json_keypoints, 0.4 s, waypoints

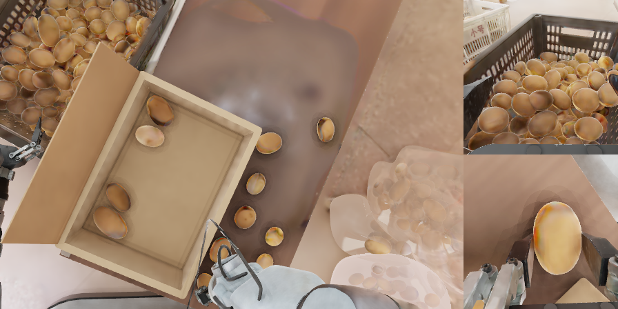R 127 -215 22, -27 16 -95, -44 86 27, 44. L 543 207 103, 95 -16 -27, -16 -99 0, 101. Camera 437 -155 1000, 2 -12 -99, 0 -99 12
{"right": {"points": [159.2, -233.9, 136.3, 140.5, -242.5, 13.9, 112.5, -188.0, 30.9]}, "left": {"points": [429.0, 226.5, 135.5, 532.8, 147.5, 102.9, 552.8, 267.2, 102.4]}}

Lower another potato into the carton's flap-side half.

{"right": {"points": [160.1, -234.5, 182.1, 139.1, -236.9, 61.2, 116.4, -192.8, 75.2]}}
